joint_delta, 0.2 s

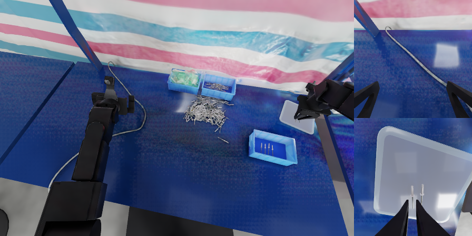R joints -42 50 62 -54 -81 -16 63, 551 -488 23, -1 1 -100, -30 -96 0, 11. L joints 7 -7 -1 86 0 -1 -34, 616 252 77, 85 5 -52, -1 -99 -13, 99. Torso joints 40. Base. Camera 221 23 584, 50 -1 -86, -1 -100 1

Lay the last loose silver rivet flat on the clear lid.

R500502500484500478512508 B500500500
